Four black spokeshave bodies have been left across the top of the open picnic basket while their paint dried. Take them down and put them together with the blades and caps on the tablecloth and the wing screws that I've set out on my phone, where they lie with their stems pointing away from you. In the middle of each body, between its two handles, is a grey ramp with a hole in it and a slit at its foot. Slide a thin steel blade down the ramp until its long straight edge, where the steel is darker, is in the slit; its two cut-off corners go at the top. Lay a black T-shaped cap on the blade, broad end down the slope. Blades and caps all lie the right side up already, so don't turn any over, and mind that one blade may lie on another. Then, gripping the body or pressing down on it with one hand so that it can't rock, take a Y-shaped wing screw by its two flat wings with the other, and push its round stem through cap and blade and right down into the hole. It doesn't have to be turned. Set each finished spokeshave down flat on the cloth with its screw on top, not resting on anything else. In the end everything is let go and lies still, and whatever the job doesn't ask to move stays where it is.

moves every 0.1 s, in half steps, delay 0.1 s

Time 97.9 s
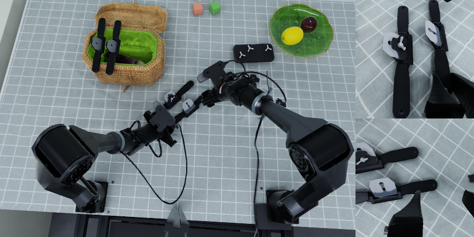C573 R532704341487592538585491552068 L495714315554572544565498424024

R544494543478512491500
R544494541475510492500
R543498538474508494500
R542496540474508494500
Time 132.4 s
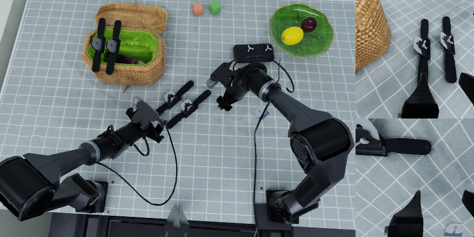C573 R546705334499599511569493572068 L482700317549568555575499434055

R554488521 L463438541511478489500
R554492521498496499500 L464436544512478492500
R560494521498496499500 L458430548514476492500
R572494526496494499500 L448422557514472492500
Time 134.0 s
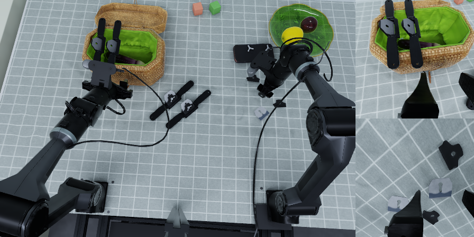C573 R580708345502600502563497578068 L451680340514571569598500480055

R509496505499500502500 L473470543504488500500
R507496505 L478472539504490500500
R507494505 L483474534507492498500
R505494504 L485474533507492498500
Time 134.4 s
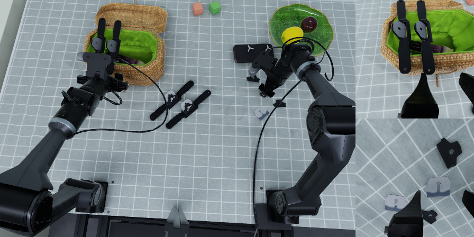C573 R581708345502600502563498578068 L446679344509573568599500486055

R505494504 L486474531507492498500
R505496504 L486472531507494498500
R505496504 L484474530507494498500
R502494505 L487474527509496499500
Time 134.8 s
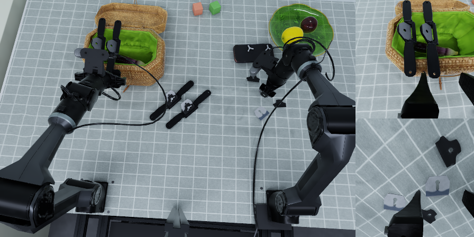C573 R582708345502600501563498578068 L444678346507574567599501489055

R500494504 L493476523509496499500
R500494504 L496476520510498497500
R500494504 L497476518510498497500
R500494504 L499476519510500497500
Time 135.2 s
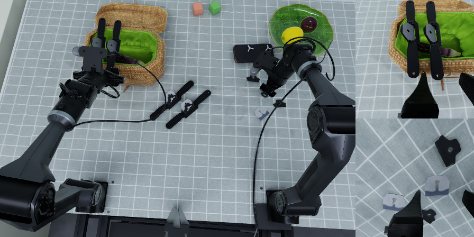C573 R582708345502600501563498578068 L443678347505575566600501491055

R499496502 L499476519510500497500
L500480517509500499500
L501486513507500498500
L501490509
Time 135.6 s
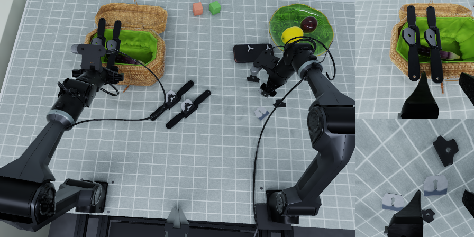C573 R583708346502600502563497578068 L443676349506573568600500491055

L500494504
hold
hold
hold
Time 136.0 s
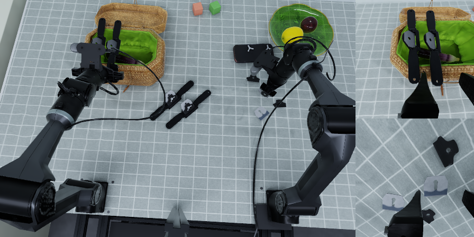C573 R583708346501600502563498578068 L443675349506572569600500491055

R493510502500490500486 L502524511501500498489
R487522501500484500486 L503546520501498496489
R484530502500484500493 L503558520501498498494
R487538501498486499500 L502562511
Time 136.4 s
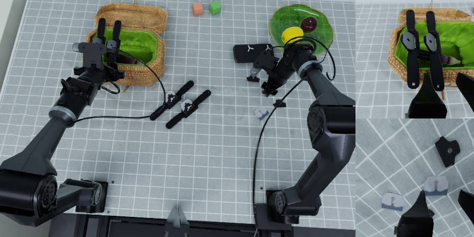C573 R582708346501600502559498580055 L444679352507571570600499491045

R489540500498492499500 L500540504
R493538502 L501522498
R496528500 L500510496
R496520500 L498510493
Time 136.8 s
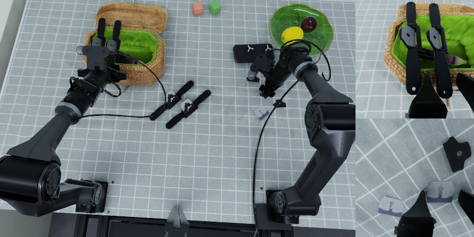C573 R581713346501600501556499583055 L443684354506571570600499492045

R496514500 L498510493
R496512500 L498510493
R496512500 L498508495
R496514500 L499504497
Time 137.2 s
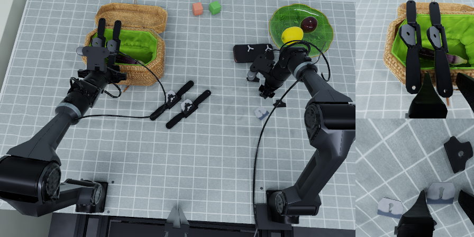C573 R581713346501600501556499583055 L443684353506571570600499492045

R496512500 L499504497498502499461
R497508501 L501502498498502499461
R497508501 L501502498498502499477
R497508501 L500500500500500500484
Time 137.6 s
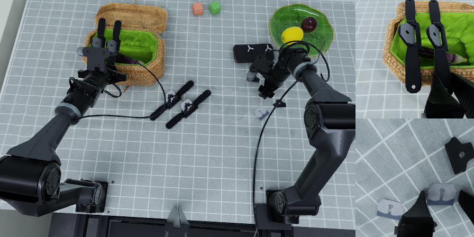C573 R581714346501600501556499583055 L444685353507571570600499491024

R497506501 L500500500500500500483
R497506501 L500500500500498500483
R497508501501498498484
R497506501501498498484
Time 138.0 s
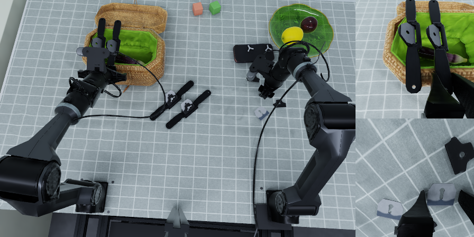C573 R581714346501600501556499583051 L443685353507571570600499492024

R500506500500500500492
R503506499500502500495
R503506499500502500495
R504506500500502500495
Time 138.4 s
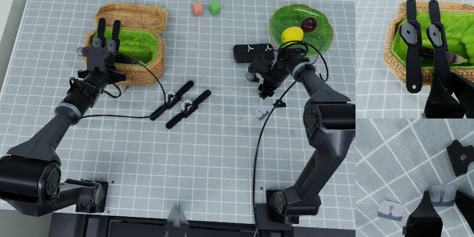C573 R580714346501600501555498583044 L443685353506571570600499492024

R504506500500502500505 L501484498
R504506500 L501466498
R503494499503502499500 L501458498
R501480498503504499500 L503452499
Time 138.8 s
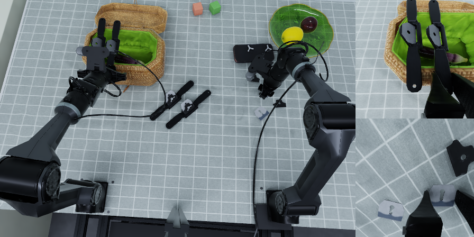C573 R580714346501600501555498583044 L443684353506573568600499492024

R491472495 L505454504
R483466489 L506454507509502499490
R482460486 L507456509511502498490
R485460488 L506456511511502498490
